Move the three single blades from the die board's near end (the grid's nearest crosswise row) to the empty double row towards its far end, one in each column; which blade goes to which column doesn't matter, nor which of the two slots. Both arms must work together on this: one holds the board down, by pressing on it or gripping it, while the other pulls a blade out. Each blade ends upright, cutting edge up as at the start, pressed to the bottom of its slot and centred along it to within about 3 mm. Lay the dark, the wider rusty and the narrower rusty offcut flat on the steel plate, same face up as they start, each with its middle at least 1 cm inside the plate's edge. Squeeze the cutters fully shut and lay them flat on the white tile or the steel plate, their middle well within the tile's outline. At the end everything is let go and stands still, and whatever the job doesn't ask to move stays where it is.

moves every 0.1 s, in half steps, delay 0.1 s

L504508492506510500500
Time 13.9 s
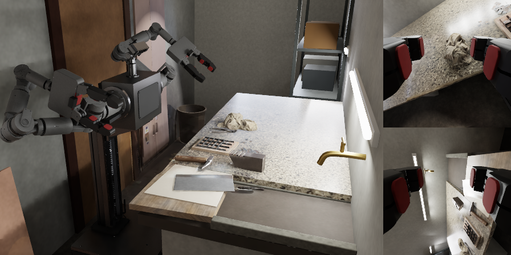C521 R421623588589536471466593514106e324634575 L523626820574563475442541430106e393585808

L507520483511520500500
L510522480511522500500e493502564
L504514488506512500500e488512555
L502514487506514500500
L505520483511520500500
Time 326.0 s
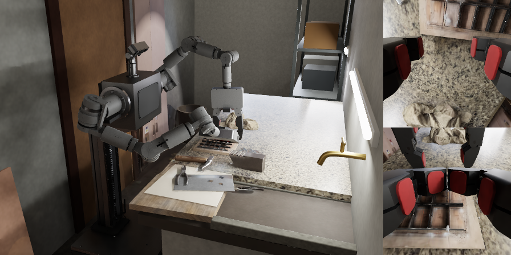C521 R548697715528545585595499468001e453669608 L551699734505600499404505526106e494575780

R499502496511500496499
R497502499508500499499
hold
hold
hold
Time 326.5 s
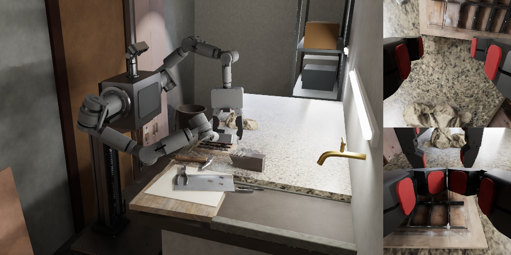C521 R547697715529539587595500469001e451672607 L551699734505600499404505526106e494575780

hold
R500502500
R500504500
R500504500
R500506500
R500508500
R500506500
R500500500
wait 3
R502502499
R504502499
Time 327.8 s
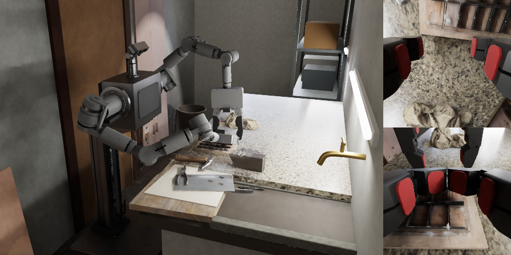C521 R547697715529539587595500468001e451672607 L551699734505600499404505526106e494575780

R504502499
R504502499
R506502498
R506500498
R506500498
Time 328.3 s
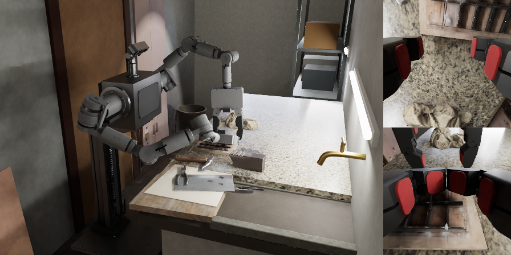C521 R548698715529539588595500469001e452671608 L551699734505600499404505526106e494575780

R506502498
R506502498
R506502498
hold
R501502497
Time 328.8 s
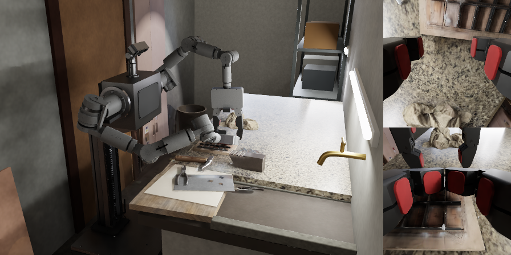C521 R549698715528539588595501469001e452671608 L551699734505600499404505526106e494575780

R499502498502500499500
R497504499504500499500
R496504499504500499500
R495504498504500499500
hold
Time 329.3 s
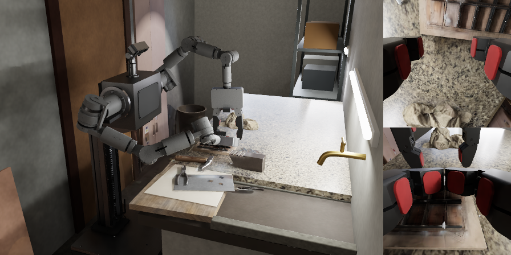C521 R549698715529536589595500469001e451672608 L551699734505600499404505526106e494575780

hold
hold
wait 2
R497496499
R496492495
R494490489500500500540
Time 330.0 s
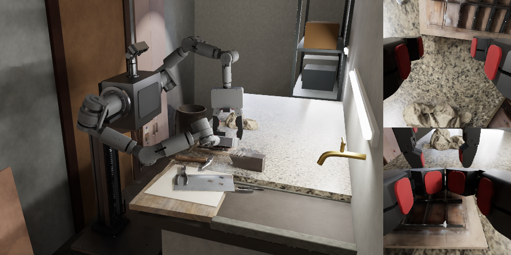C521 R548698714529536589595501469001e451673607 L551699734505600499404505526106e494575780

R495490487500500500540
R498480484502502499540
R493480487500500500540
R498478488500500500540
R497478492500500500533
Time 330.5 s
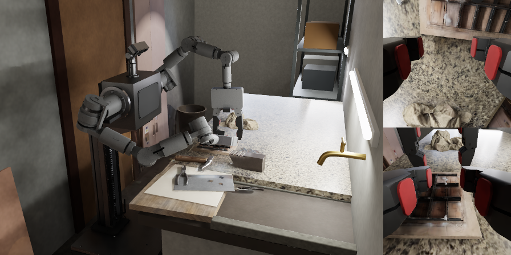C521 R547695711529536589595500469074e449674605 L551699734505600499404505526106e494575780

R487486498503500501537
R477496502506500500512
R472500504506500500500
R471500502506500500500
R473500501507500502500
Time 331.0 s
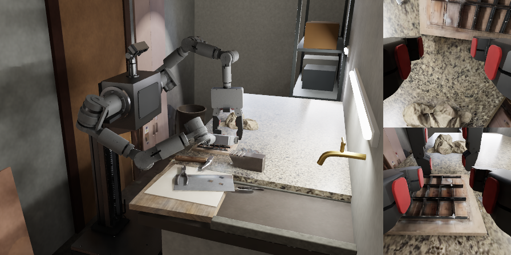C521 R542693710529533590595500469106e446677603 L551699734505600499404505526106e494575780

R471500502507500502500
R470500504506500500500
R473498503
R473500503504502501500
R473502501506502500500
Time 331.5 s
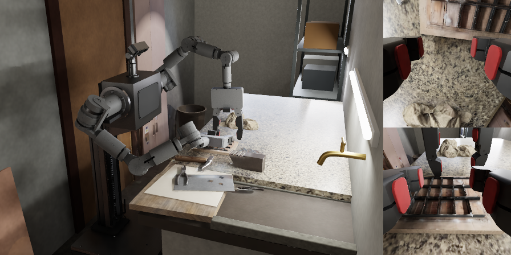C521 R535692712529528591595502469106e440684601 L551699734505600499404505526106e494575780

R477504502507500502500
R485514501
R492522501
R496518501
R498514501
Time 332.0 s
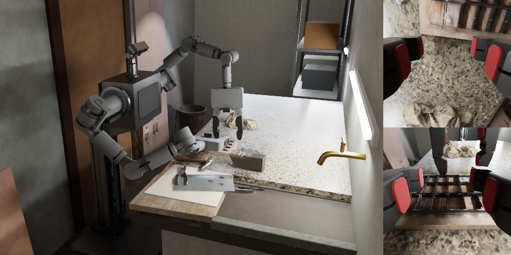C521 R531695712529526592595503469106e435688601 L551699734505600499404505526106e494575780

R500510500
R498508501
R500506500
R500504500
hold
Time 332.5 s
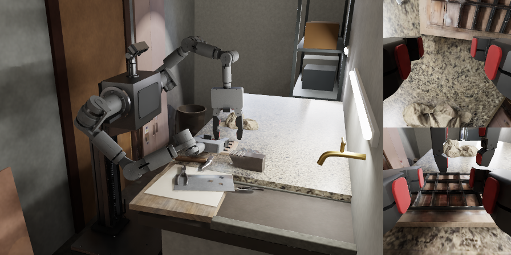C521 R531696712530525592595502469106e434689601 L551699734505600499404505526106e494575780

hold
R490478508502500499500
R483454517
R480468522501500497500
R482490521501500496500
R481500519499500496500
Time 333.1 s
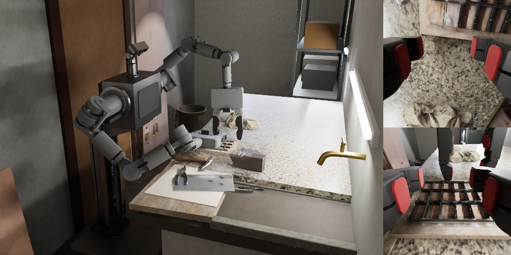C521 R527691715530524593595501469106e433690602 L551699734505600499404505526106e494575780

R479502520499502496500
R479500520
R479500520501500497500
R481498519
R483498519501500497500
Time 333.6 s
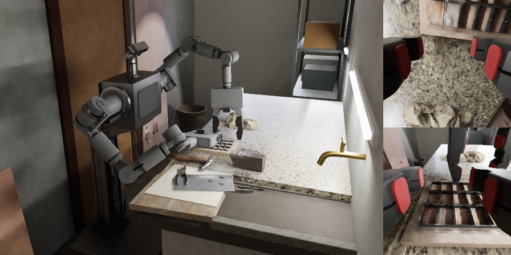C521 R522692720531523592595498469106e428694603 L551699734505600499404505526106e494575780

R484500516
R484502516499500498500
R486502514499500496500
R488500513
R489500510
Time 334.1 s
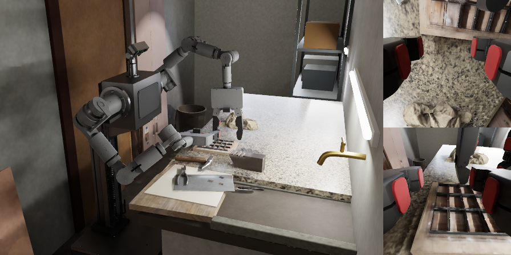C521 R518692724531523592595495469106e425697605 L551699734505600499404505526106e494575780

R491500510502500499500
R491500510
R493500509
R494500508499500498500
R494500506
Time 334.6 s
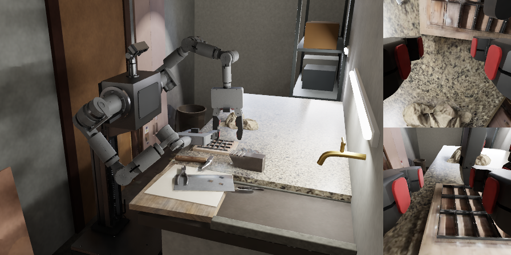C521 R516692727532522592595495469106e423698606 L551699734505600499404505526106e494575780

R493500505
R495500504
R499502503
R499504503
R499504503
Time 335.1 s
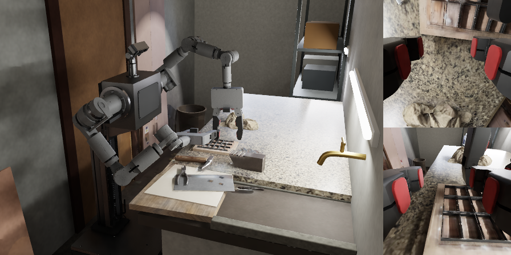C521 R515692728532522592595494469106e422699606 L551699734505600499404505526106e494575780

R498504501
R498504501
R498504501
R499504503
R499504503
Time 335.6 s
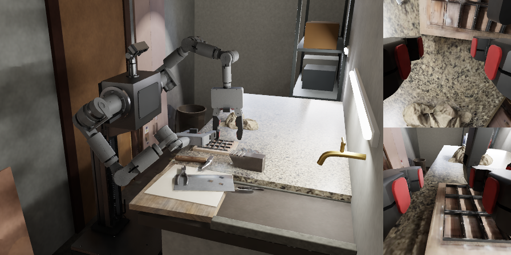C521 R514693728532522592595494469106e421699607 L551699734505600499404505526106e494575780

R500504500
R500504500501500497500
R500504500
R498504501
R500504500
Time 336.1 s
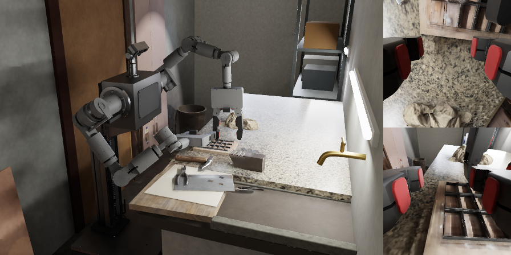C521 R514695729532522592595492469106e420700607 L551699734505600499404505526106e494575780

hold
hold
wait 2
R499500503501500502460
R497504503501502502460
R498504501500502500468
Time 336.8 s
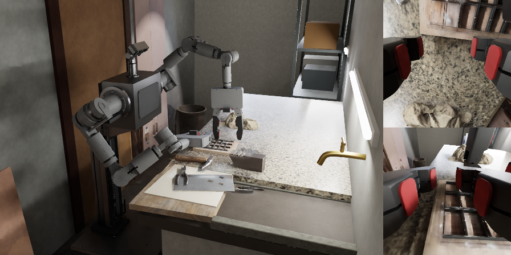C521 R514696729532522592595493469060e420700607 L551699734505600499404505526106e494575780

R500502500500500500460
R500502500
R500502500500500500506
R500506500500500500509
R498508501
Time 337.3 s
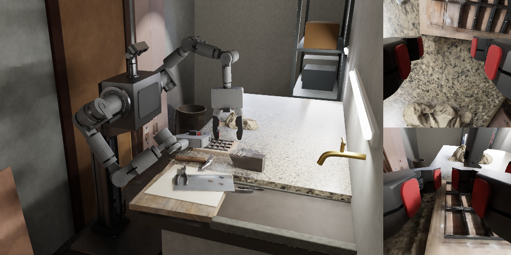C521 R514696729533521592595493468028e419701608 L551699734505600499404505526106e494575780

R500504500
R501502502
R503500509500500500489
R506500517500500500491
R506500517
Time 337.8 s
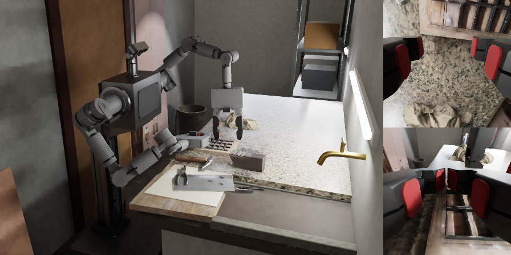C521 R514697730532521592595493469003e419701608 L551699734505600499403505526106e494575780

R505500515
R505500515
R505500515
R503500509
R501494502
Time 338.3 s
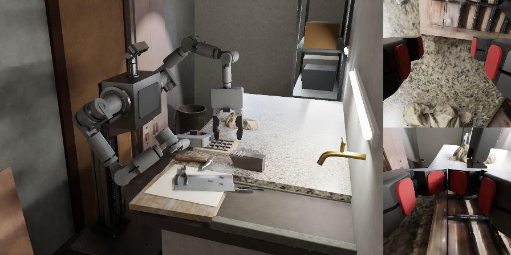C521 R515697734532521592595494468001e421701611 L551699734505600499404505526106e494575780

R500490500
R502474499
R500458500
R502472499
R500492500
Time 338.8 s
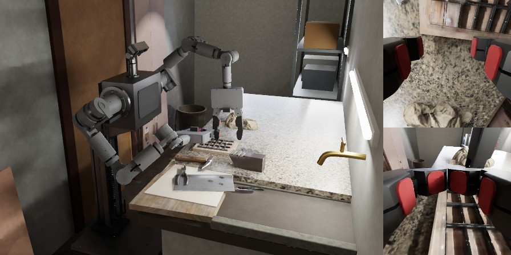C521 R515691734532521592595494468001e423699610 L551699734505600499404505526106e494575780

hold
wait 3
R512500498498500501499
R523500494497500503499
R526500491495500504499
R528498490494500502499
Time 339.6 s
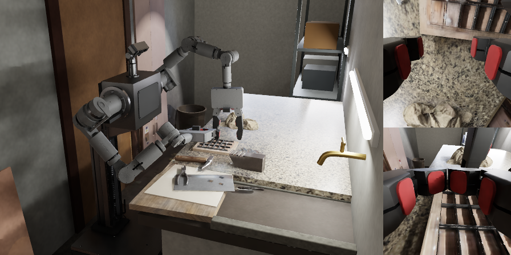C521 R519692733532524592595494468001e427697610 L551699734505600499404505526106e494575780

R527496493496500501499
R527498493497502503499
R526496491495500504499
R526498491495500504499e533470486
R527496493497500503499
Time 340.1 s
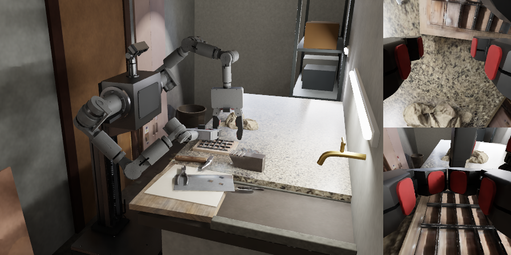C521 R526691731532528590595495468001e434692609 L551699734505600499404505526106e494575780

R527496493497500503499
R526498491495500504499
R526498491
R527498493496500501499
R527498493495500504499e527468493
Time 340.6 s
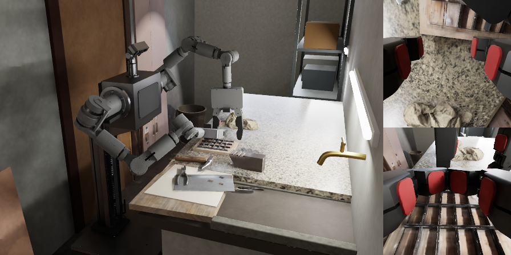C521 R533691728531533589595497468001e441685608 L551699734505600499404505526106e494575780

R527496493495500504499e527466493
R525496493497500503499
R527500493496500501499
R523500494
R521500495499500503499
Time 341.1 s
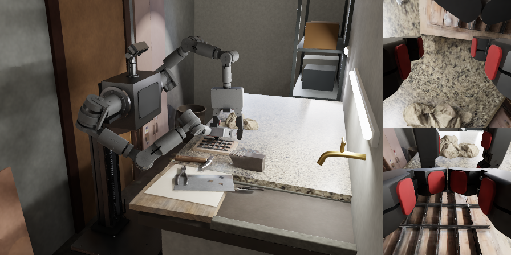C521 R541691726530537588595498468001e448677608 L551699734505600499404505526106e494575780

R519502493
R517500494498500501499
R516500497
R514500497498500501499
R511502496
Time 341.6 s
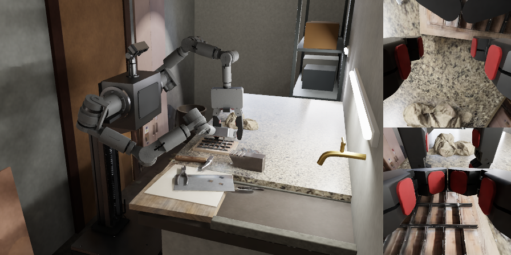C521 R545692725530538587595499468001e451673609 L551699734505600499404505526106e494575780

R512500498
R508500499498500501499
R508502497
R508504497
R506504498
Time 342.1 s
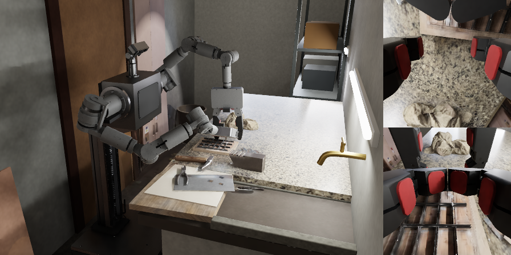C521 R548693724530540587595499468001e453670610 L551699734505600499404505526106e494575780

R506502500
R506502500
R506502498
R504502499
R504502499
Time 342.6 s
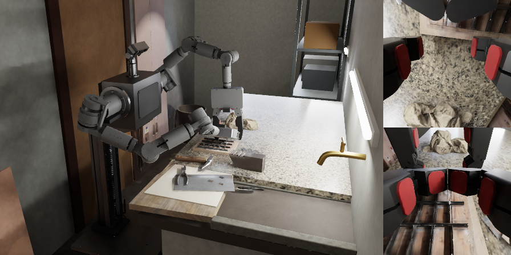C521 R549693723530540587595499468001e453670610 L551699734505600499404505526106e494575780

R502502499
R502504499
R502504499
R500504500
R500506500
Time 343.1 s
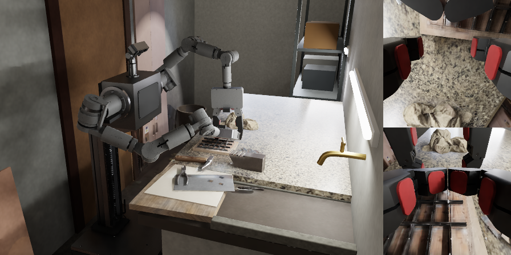C521 R549694723530540587595499468001e453669610 L551699734505600499404505526106e494575780

R502506499
R501504502e499496492
R501504502e499496490
hold
hold
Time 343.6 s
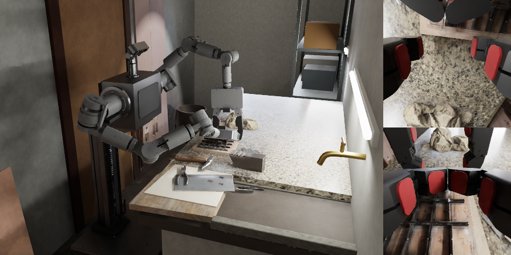C521 R549696724530540587595499468001e453669610 L551699734505600499404505526106e494575780

hold
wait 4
R501500504
R502500506
R501500504
R500500500
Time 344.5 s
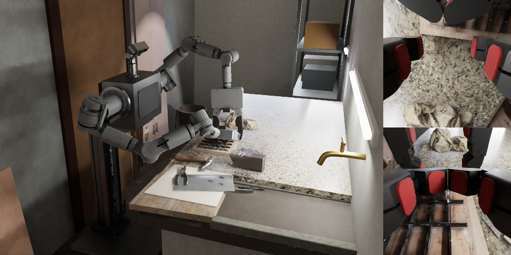C521 R550696724530540587595500468001e453669610 L551699734505600499404505526106e494575780

R500500500
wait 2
R499502498502500499499
R499502496506500498499
R499502496506500498499
R499504496508500497499
R499504496511500496499
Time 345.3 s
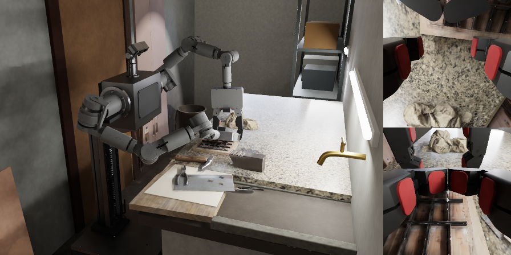C521 R550696723530537588595499468001e452671610 L551699734505600499404505526106e494575780

R499504496508500499499
hold
hold
hold
hold
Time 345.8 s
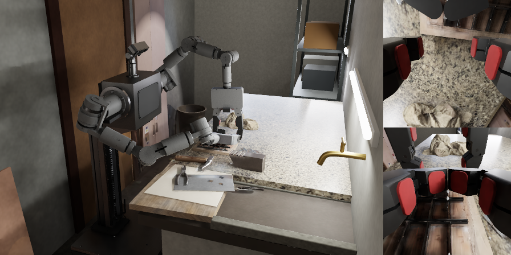C521 R550696723531532590595500468001e451674610 L551699734505600499404505526106e494575780

R500502500
R500504500
R500504500
R500506500
R500506500
R500504500
R500504500
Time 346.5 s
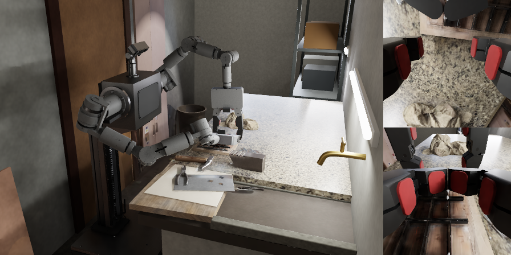C521 R550697723531532590595499468001e450674610 L551699734505600499404505526106e494575780

R500506500
R500506500
R500506500
R500500500
R500500500
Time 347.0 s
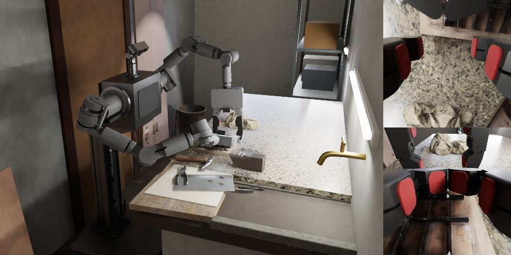C521 R550698723531532590595499468001e450674610 L551699734505600499404505526106e494575780

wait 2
R502502499
R504502499
R504502499
R504502499
R504502499
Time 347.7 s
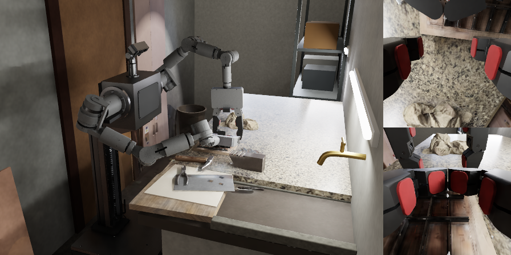C521 R550698723530532590595500468001e450674610 L551699734505600499404505526106e494575780

R506502498
R506502498
R506502498
R506502498
R506502498
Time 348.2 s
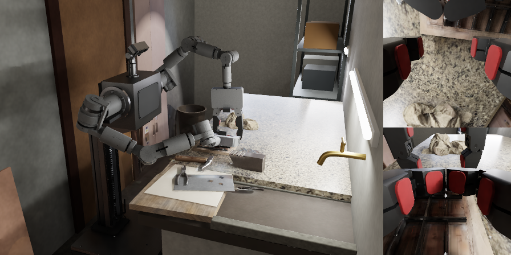C521 R551698723530531590595501468001e451673611 L551699734505600499404505526106e494575780

R504502499
R502504499
R499504498501500497500
R497504499e494504489
Re497500491
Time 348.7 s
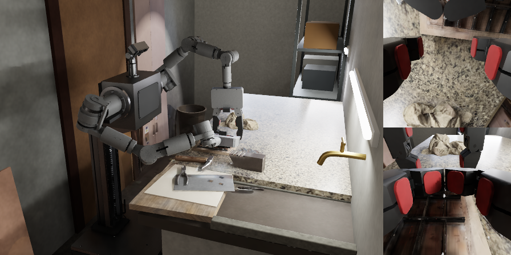C521 R551698723531531590595500468001e451673611 L551699734505600499404505526106e494575780

R497504499504500499500
R497504497
hold
hold
hold
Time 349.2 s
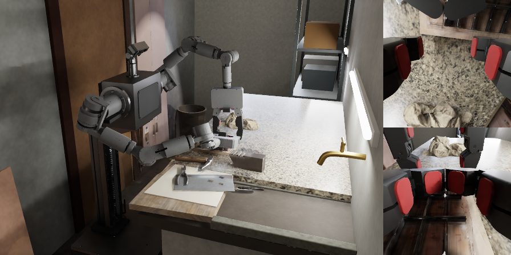C521 R551698723531528591595500468001e450674609 L551699734505600499404505526106e494575780

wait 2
R499498498
R498496494
R496494489502500499540
R497490484502500499540
R500500500500500500540 L500500500
R500500500500500500540 L500500500
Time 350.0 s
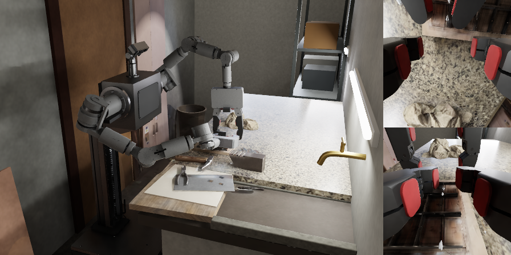C521 R550696721531528591595500468035e450674608 L551699734505600499404506526106e494575780

R502498495500500500540
R501500496500500500537
R500500500500500500540
R500500500500500500518
hold
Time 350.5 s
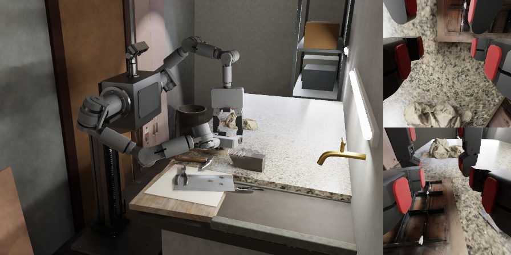C521 R551696720531528591595501467106e450674608 L551699734505600500404505526106e494575779

hold
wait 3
R498490494 L496496501
R495478491 L493492505
R495474491 L491488505
R495472491 L491488503
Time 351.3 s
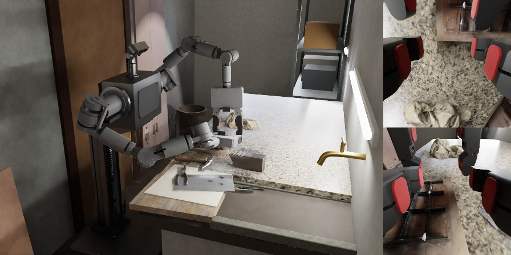C521 R549695719531528591595501468106e449674607 L550698734505600500404505526106e493574780

R495472491 L491490505497498499500
R494474489 L491490505e493486515
R494474489 L493488505
R497480492 L494492502
R494484489 L494496502
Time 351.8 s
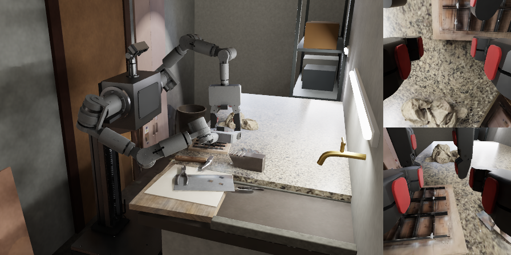C521 R548688717531528591595501468106e449673603 L548696735506600499403506525106e491571782

R490484482 L494498502
R488484479 L494500502
R488484479 L494500502
R486484479 L492500503
R486484479502500499500e488512491 L492500503500498500500
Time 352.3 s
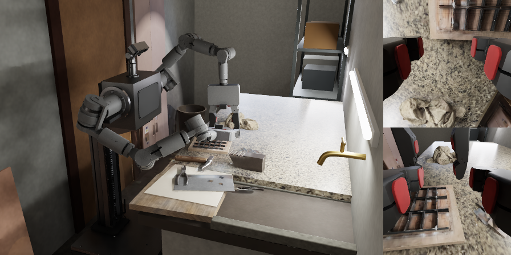C521 R545684712531529591595500468106e447673599 L546695736505600499403506525106e489570782

R487484481e490512495 L494500502
R489486481 L494500500
R487484481 L494498502
R488484479 L494498502e503496509
R486484479 L494500502e504496511
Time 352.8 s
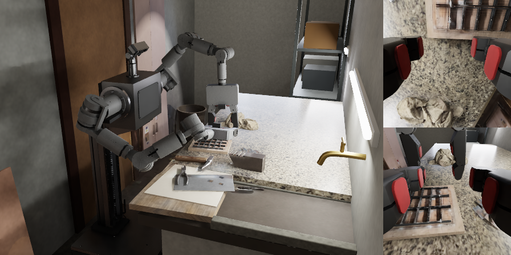C521 R542680707531528591595499468106e445674597 L544695736506600499403506525106e488569783

R487484481 L494500502500498500500
R487482481 L492500503
R488484479e492508496 L492500503
R488484479e493510498 L494500502
R487484481 L494500500
